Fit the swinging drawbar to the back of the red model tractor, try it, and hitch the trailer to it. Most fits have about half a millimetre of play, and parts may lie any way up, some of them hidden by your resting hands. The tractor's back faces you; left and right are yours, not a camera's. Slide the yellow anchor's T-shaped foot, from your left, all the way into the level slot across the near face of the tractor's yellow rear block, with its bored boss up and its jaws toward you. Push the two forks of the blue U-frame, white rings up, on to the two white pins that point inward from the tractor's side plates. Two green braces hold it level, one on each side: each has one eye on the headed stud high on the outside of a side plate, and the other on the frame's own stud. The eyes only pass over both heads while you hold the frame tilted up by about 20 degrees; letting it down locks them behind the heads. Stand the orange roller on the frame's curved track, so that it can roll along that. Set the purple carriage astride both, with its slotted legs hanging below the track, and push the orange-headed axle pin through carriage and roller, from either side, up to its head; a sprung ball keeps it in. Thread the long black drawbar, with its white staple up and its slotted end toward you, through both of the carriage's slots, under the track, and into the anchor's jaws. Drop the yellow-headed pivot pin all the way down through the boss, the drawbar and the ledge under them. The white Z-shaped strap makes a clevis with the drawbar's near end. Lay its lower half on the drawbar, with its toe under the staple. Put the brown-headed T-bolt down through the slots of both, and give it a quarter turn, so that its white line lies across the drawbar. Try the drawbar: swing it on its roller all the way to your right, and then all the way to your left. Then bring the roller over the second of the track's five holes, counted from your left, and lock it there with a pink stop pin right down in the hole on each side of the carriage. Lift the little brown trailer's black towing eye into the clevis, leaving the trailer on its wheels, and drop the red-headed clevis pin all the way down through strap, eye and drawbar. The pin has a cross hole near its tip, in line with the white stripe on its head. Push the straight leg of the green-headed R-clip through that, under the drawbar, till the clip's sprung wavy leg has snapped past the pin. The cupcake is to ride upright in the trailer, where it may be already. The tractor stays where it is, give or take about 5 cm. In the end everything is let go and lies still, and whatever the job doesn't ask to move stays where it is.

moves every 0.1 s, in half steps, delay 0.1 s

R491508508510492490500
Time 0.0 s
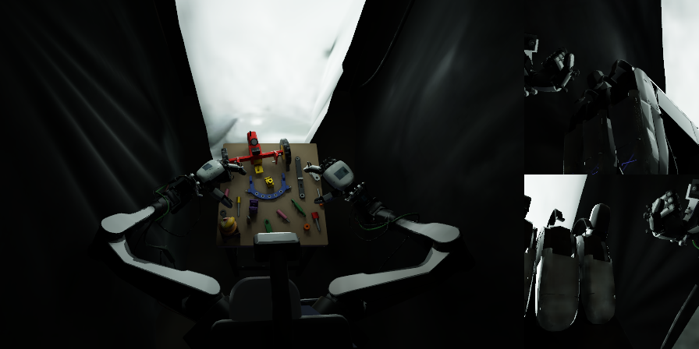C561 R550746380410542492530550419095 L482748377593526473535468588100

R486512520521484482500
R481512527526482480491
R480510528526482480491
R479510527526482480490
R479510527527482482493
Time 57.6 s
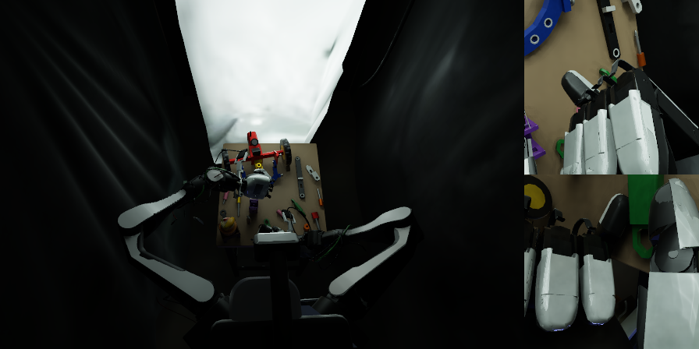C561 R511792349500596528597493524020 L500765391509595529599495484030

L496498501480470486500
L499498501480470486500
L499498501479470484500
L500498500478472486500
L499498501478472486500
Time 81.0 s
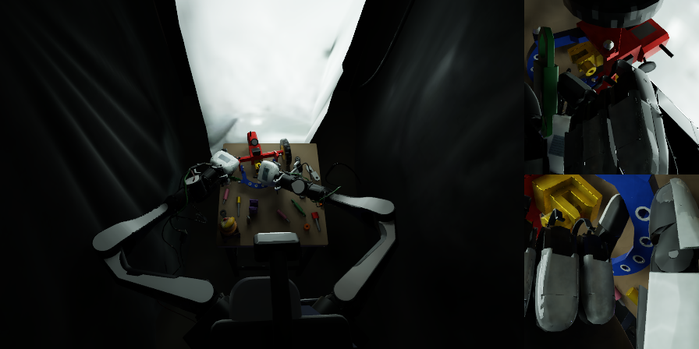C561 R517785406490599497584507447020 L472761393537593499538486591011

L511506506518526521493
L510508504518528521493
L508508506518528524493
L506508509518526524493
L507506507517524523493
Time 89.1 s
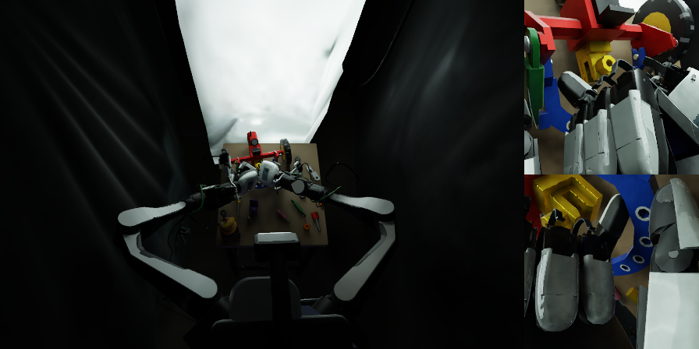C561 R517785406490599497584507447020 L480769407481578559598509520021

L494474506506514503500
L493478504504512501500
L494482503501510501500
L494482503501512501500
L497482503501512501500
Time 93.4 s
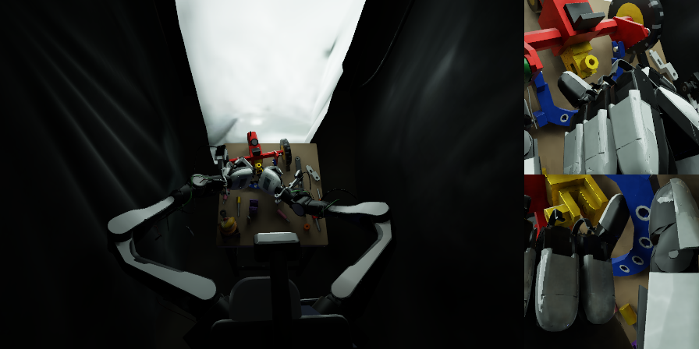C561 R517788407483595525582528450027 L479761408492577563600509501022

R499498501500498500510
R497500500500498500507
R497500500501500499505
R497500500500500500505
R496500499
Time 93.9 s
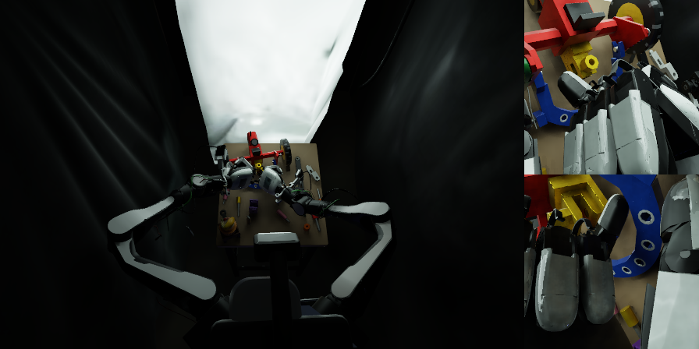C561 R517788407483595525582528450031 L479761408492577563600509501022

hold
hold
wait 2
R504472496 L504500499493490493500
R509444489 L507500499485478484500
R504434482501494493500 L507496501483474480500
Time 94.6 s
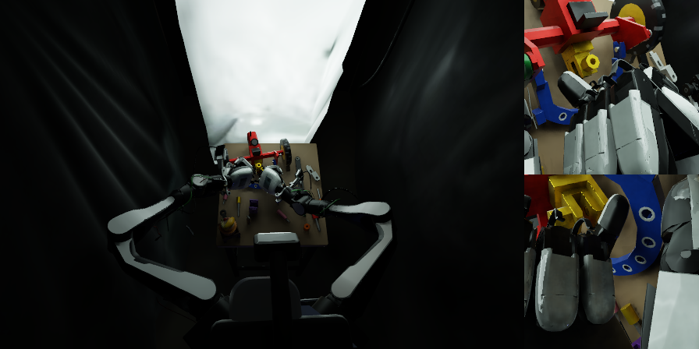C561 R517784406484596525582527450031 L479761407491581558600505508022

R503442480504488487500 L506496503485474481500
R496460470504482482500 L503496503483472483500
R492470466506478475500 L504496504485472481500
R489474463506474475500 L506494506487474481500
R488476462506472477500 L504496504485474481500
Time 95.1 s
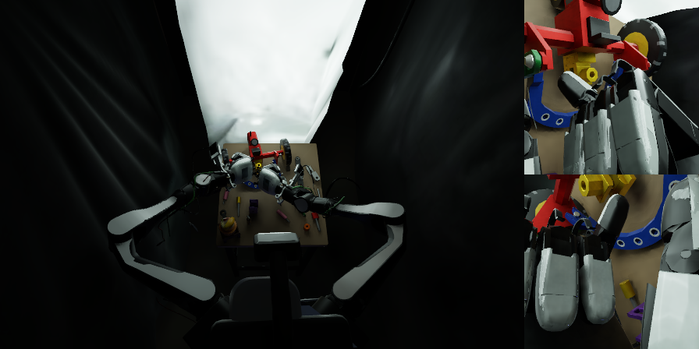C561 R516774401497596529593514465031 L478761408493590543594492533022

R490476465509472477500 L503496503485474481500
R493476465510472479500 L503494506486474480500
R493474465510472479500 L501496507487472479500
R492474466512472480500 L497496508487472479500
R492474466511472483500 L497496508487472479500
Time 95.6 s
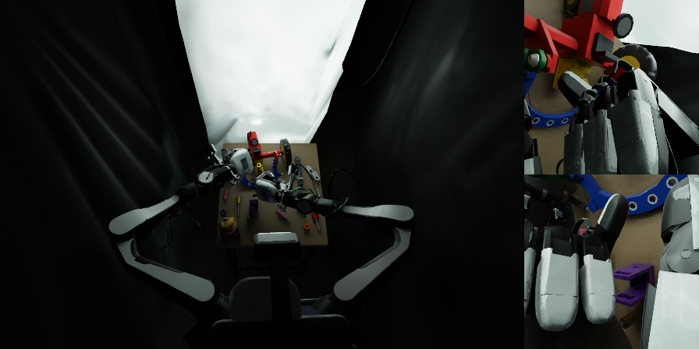C561 R514768393506592539599498490031 L477761409501596529581482555022

R490476465511470483500 L499496507487474479500
R492476463511468486500 L499496507487474479500
R493478465510468487500 L499496507489474477500
R496478465509470489496 L499498507489472477500
R496476467511470489500 L499496507490472479500
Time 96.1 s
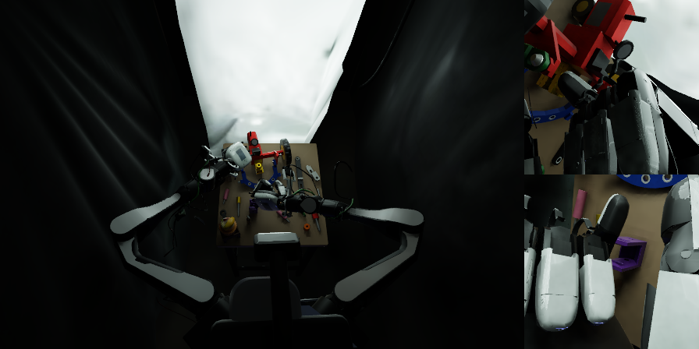C561 R511762385506586551597484516031 L476760410515597518561476575022

R495476466514470492500 L499498507490472479500
R495478466514468492500 L500498506489474477500
R495478466513468493500 L499498507490474479500
R495476466513468496500 L499496507489472477500
R496476467514468497500 L497496506490472476500
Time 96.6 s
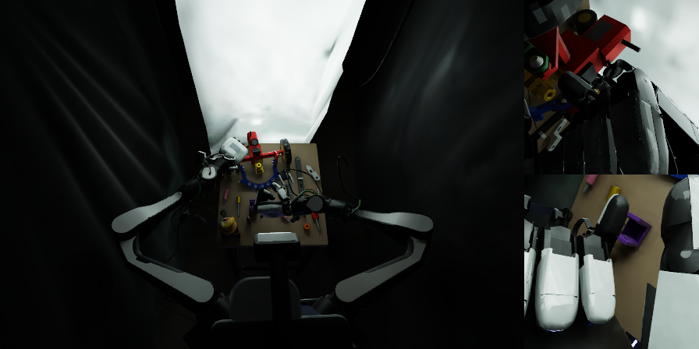C561 R508756376493577564587473542031 L476760411532594514534475591022

R496478467513468499500 L500496506490472476500
R497478472514470500500 L496498507493474479500
R499478476514470503500 L497498506492474477500
R499480476513472504500 L496500504493474479500
R500484477510476504500 L497500506492476480500
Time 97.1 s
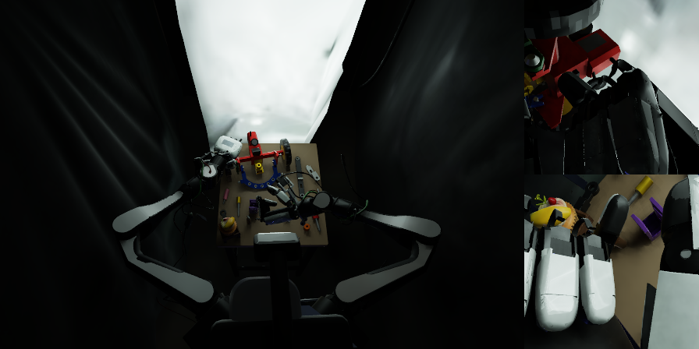C561 R505751369474568568574468560031 L475760412547587515509478597022

R502488484508482503500 L499500504494484486500
R500492486506486503500 L501500501497486489500
R500494489504488504500 L500500500499488490500
R500494489503488503500 L500502500497490491500
R500496489504488501500 L501504499496490493500
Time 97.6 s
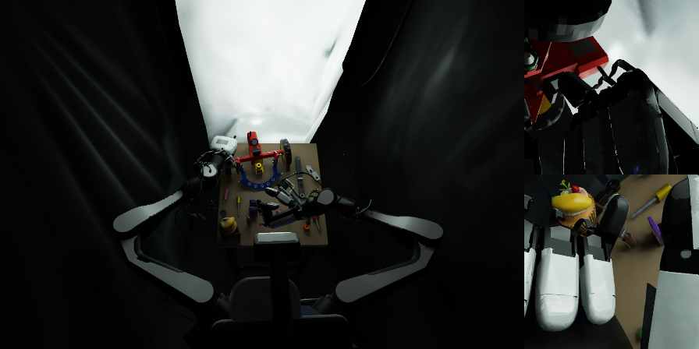C561 R505748365462563568566467567031 L474759413554582519495480598022

R500496489506488503500 L499504499496490493500
R501498493501494501500 L501502499496484484500
R503502497 L504500499495478477500
L500502500493474476500
L497502500493472476500
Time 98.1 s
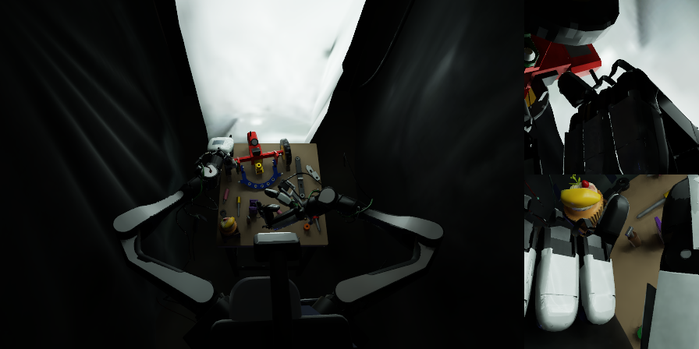C561 R504747364458561567563467570031 L474759413563573525477487596022

L499504499496484487500
L500504497
L504502499
L504502499
L504502499
L504500499
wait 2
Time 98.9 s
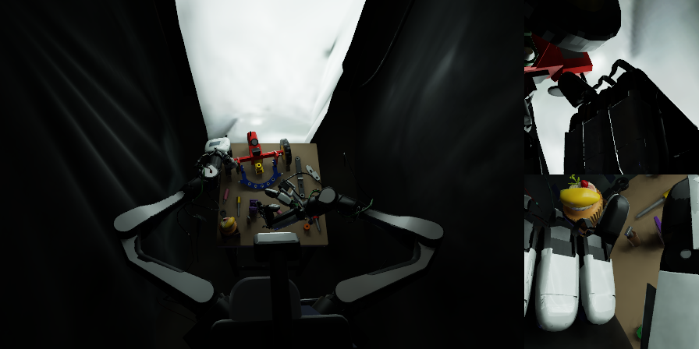C561 R505747364458561567563466570031 L474760413566570529469490595022

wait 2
L504516504501496501500
L506528509
L506534506500496503500
L504530504
L504524504
L504520501
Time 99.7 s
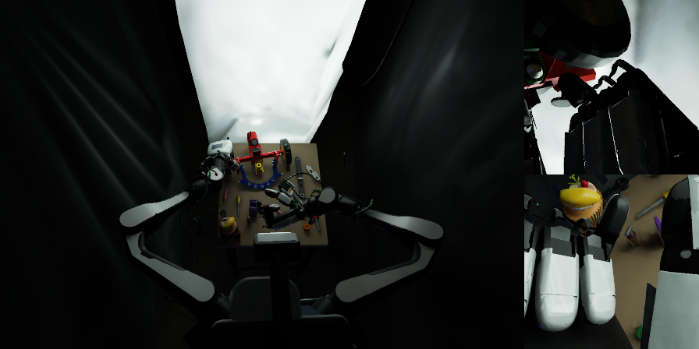C561 R505747364458561567563466570031 L476765414565570531467489594022

L503516503
L501516501
L501516501
L501516501
L500510503
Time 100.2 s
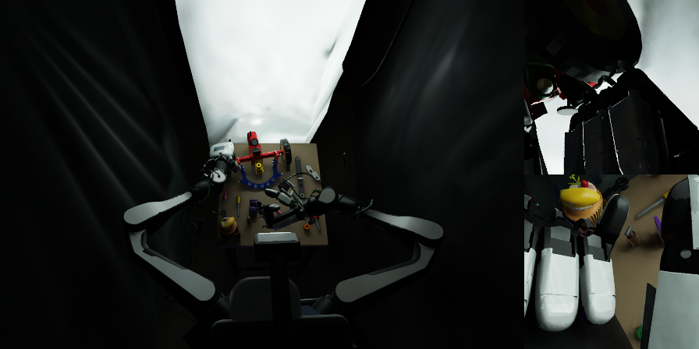C561 R505747364458561567563466570031 L477769414564570530467490594022

L497504503
L496500501500500500477
L496500501500500500477
L496500501500498500484
L497500503501498499484
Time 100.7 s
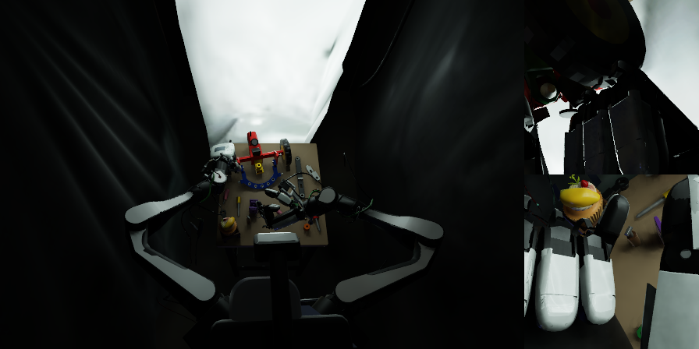C561 R505747364458561567563466570031 L477769414564570530467490594020

L497500503501500499484
hold
L496502501
hold
hold
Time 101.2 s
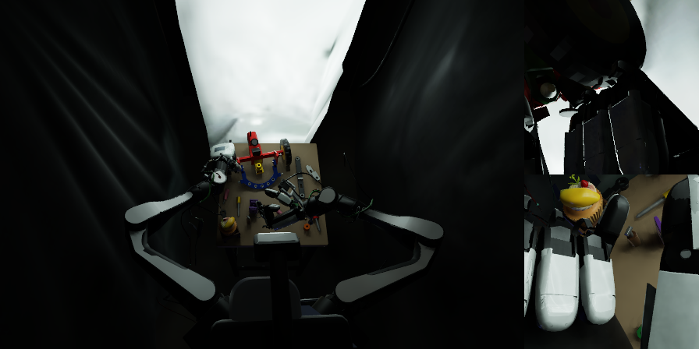C561 R505747364458561567563466570031 L477769414565570530468489594020

hold
hold
L497494500
L496488499
L499486499
L504486499
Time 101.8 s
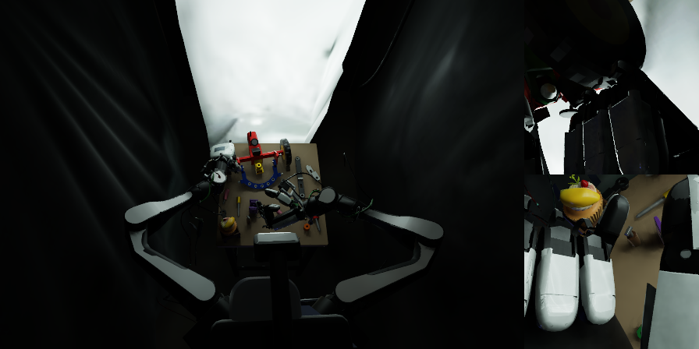C561 R505747364458561567563466570031 L477769414565570530468490594020

L506488497
L507492496
L507494499
L507494504
L504496501
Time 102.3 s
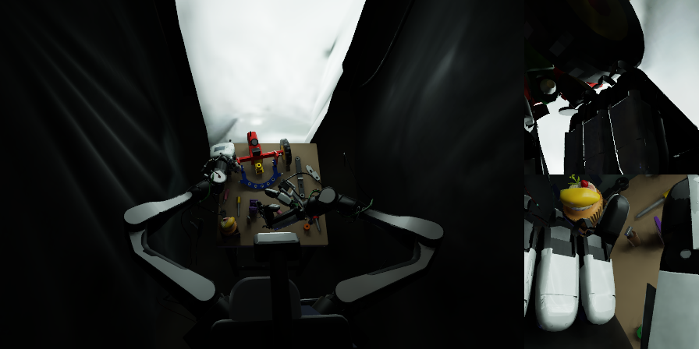C561 R505747364458561567563466570031 L477768414565570530467490594020

L500498497
L501498493
L501496493
L504494493
L507492496
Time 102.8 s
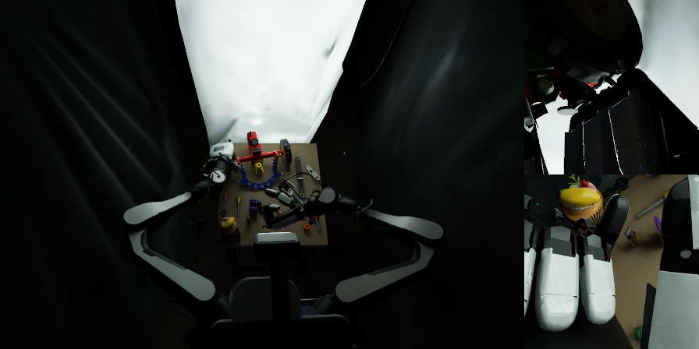C561 R505747364458561567563466570031 L476768414565570530467489594020

L511494500
L511496503
L508498503
L504500501
L497496500
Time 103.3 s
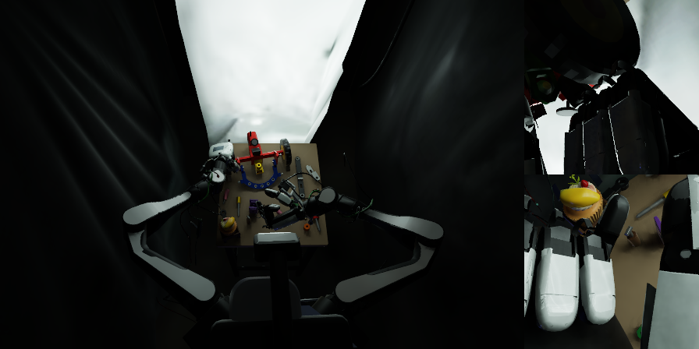C561 R505747364458561567563466570031 L476768414565570530467490594020

L494494497
L496494499
L503496497
L506496497
L506496497
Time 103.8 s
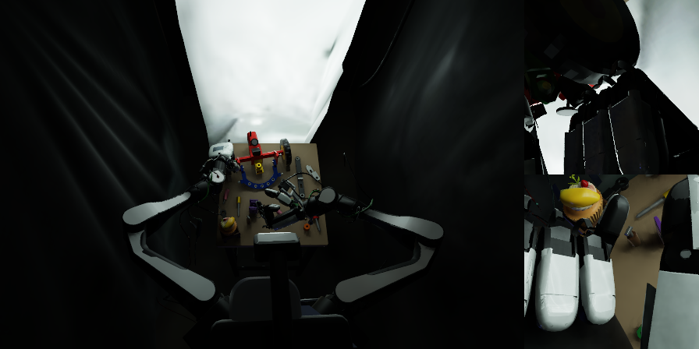C561 R505747364458561567563466570031 L476768414565570530467490594020

L506496497
L504496499
L504498499
L504500499
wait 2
R514486523 L500500494499500501490
R529472544501498501500 L496500490499502504490
R539460563 L493500487
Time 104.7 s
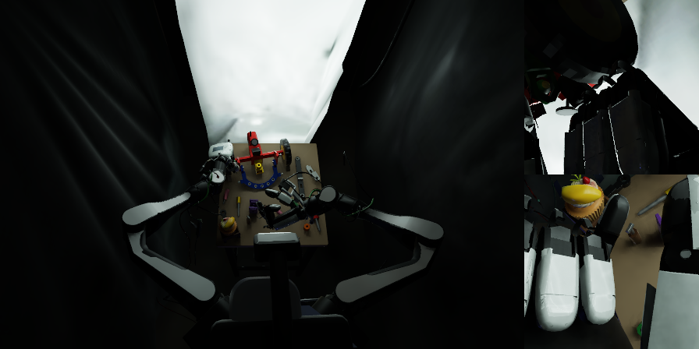C561 R507745366457562566562467571031 L475768413563571530468489594020

R528472548 L497500491
R512486524 L499488490499502507490
R503498506 L499476490496500516490
L509454480499498507490
L514442472
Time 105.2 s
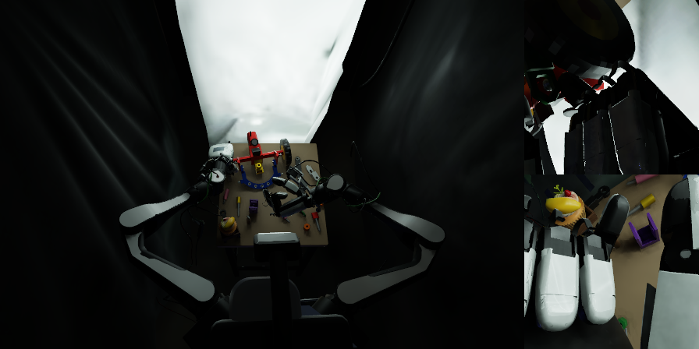C561 R511742373458561567563466570031 L475764410558576528469489594020

L517448461502496487490
L515454458499492482490
L512472455493486476490
L515482458489482472490
L515490458486480472490
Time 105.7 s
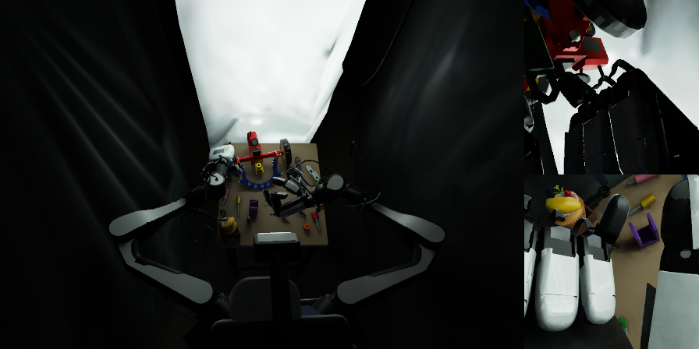C561 R511742373458561567563466570031 L480756400568567530461499592020

L516490459485478473490
L516490459485478473490
L517490461485480473490
L517492461483480474490
L517492461483480474490
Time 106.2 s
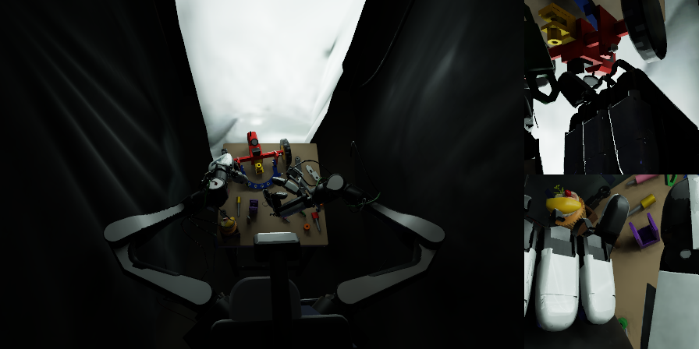C561 R511742373458561567563466570031 L485754390577553534448523582020

L517490461483478477490
L519490459482478476490
L517492463483480477490
L513494468486484483490
L509494475487488487490
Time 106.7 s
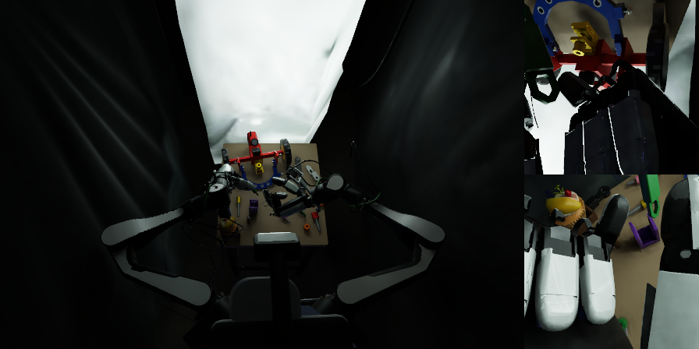C561 R511742373458561567563466570031 L490753380581543540442546567020

L506496486493492493490
L504496490494494494490
L504498490494494494490
L507496487493492493490
L507496487493492493490
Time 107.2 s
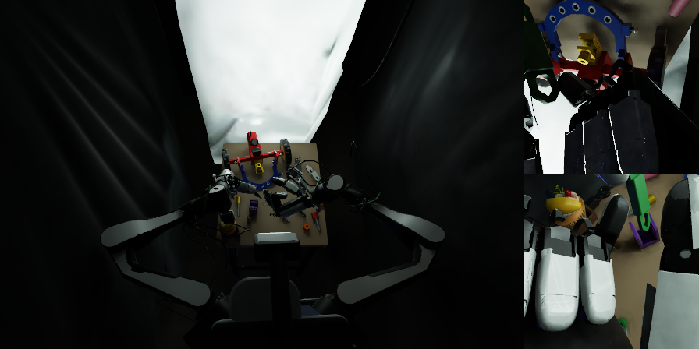C561 R511742373458561567563466570031 L492752376581541543441554559020

L507496487493492493490
L506498489493494493490
L503498494496496496490
hold
hold
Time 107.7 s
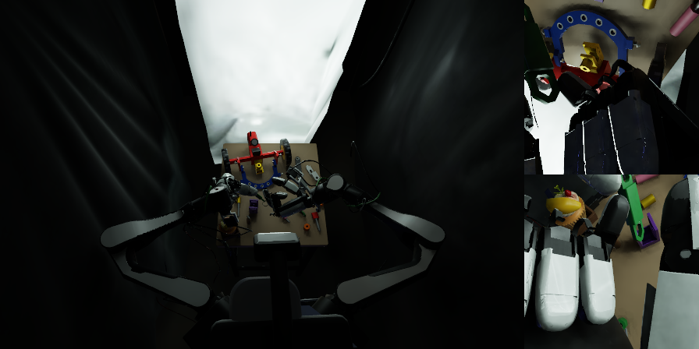C561 R511742373458561567563466570031 L493751374581539544441559555020

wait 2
R480518488501500501500
R462536476503498503500
R466534474
R469534477499498501500
R470530484503500503500
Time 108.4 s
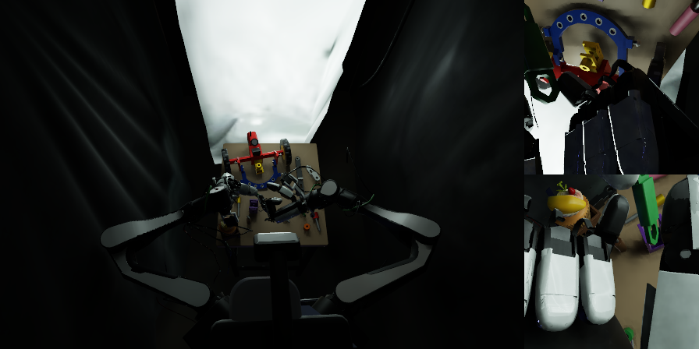C561 R505746369456559568563466570031 L493751374581539544441559555020

R473532484
R477530491
R483524503
R487520510
R491516514500502500500
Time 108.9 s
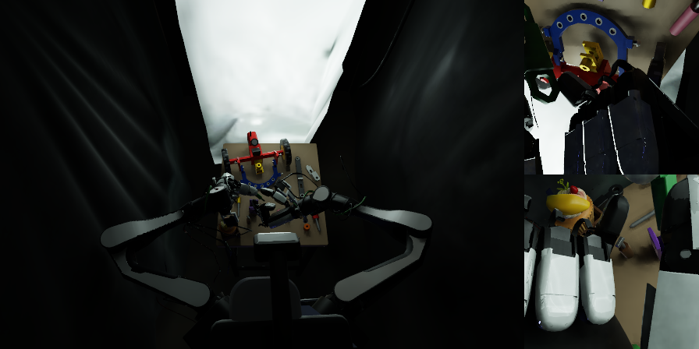C561 R501753368456558568563466570031 L493751374581539544441559555020

R493512507
R493512507
R494512508
R494512511
R496510510
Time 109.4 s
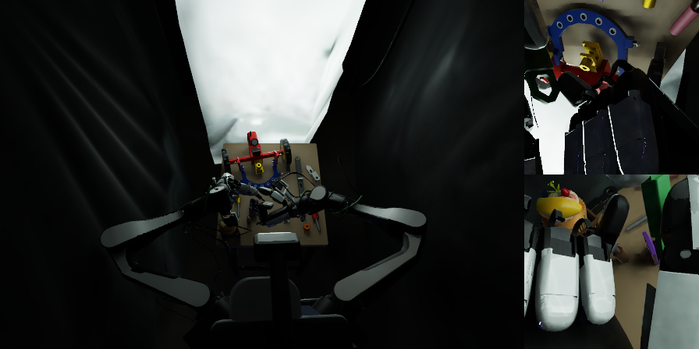C561 R499755370456558569563466569031 L493751374581539544441559555020

R496506507
R497504503
R500502500500500500470
R500502500500500500470
R501502501500500500481
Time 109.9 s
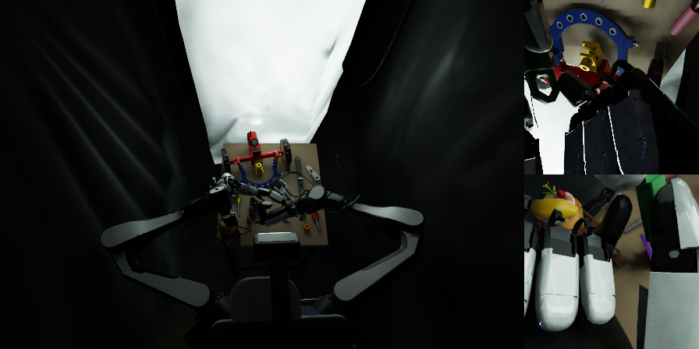C561 R499755372456557570564465569011 L493752374580540544441559555020

R501502499500500500492
R500502497500500500492
R501502499500500500492
hold
hold
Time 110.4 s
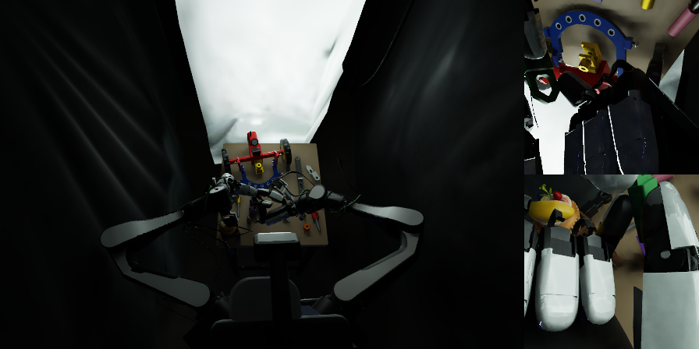C561 R499755372456557570564466569011 L493752374580540544441559555020

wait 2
L500500500500500500518
L500500500500500500518
L500500500500500500515
L500502497500502500509
R499496504 L501502496499502501507
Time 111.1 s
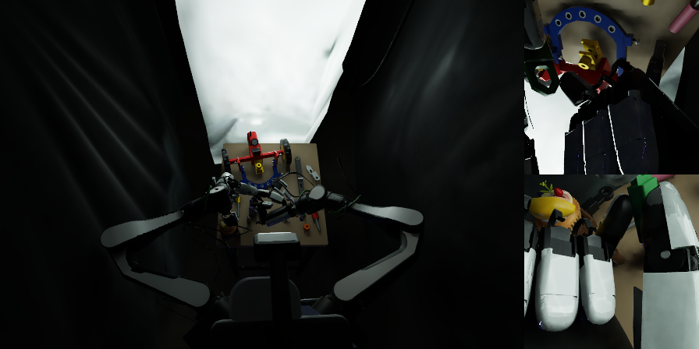C561 R499756371456557569564466569011 L493751375580539545441559555027

R499496504 L499502496499500501505
hold
hold
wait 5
R518506521493512499492
R536512546486524497492
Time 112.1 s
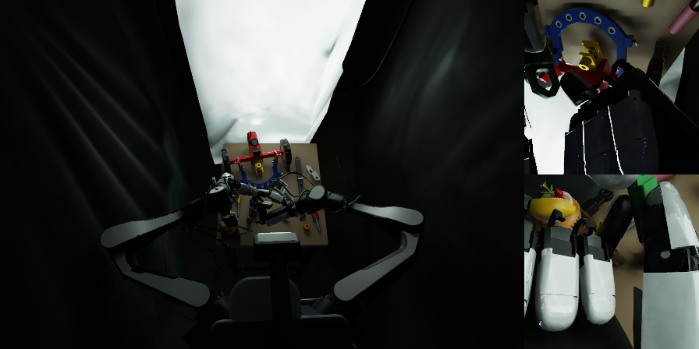C561 R499756372457559569565467569011 L493751374580539545441559555028

R534510543489520497492
R542510551489524497492
R546514556483528500492
R546516561482530501492
R546518564483532500492
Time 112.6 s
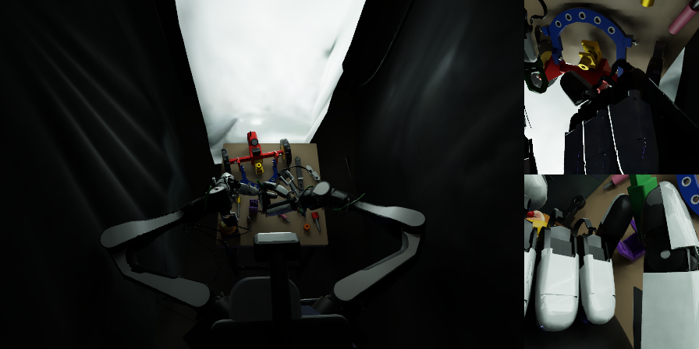C561 R507759384472569567578476557011 L493751374580539545441559555028

R547520563482532501492 L479490487
R546518561482530501492 L455478474
R549518564482530501492 L452478483506506503500
R546516564483530503492 L459484498510512507500
R546514564483532505492 L477500511513520513500
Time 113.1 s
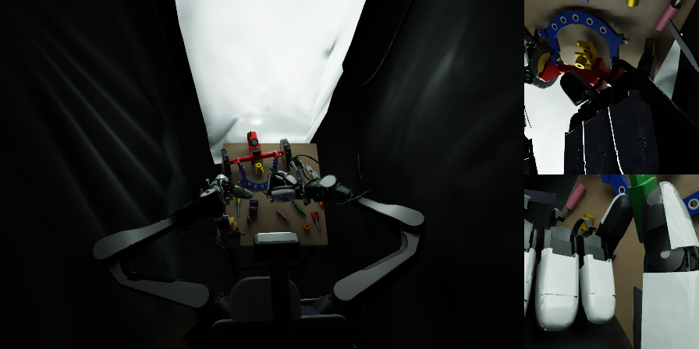C561 R519763399488579560591485538011 L486749371582542540442555560028

R545512566484532507492 L490508518514524517500
R545514566484530507492 L497514520514528520500
R545516566483530505492 L500516520513528519500
R528510540491518503492 L504514518513528519500
R510502518500506500492 L504514518513528521500
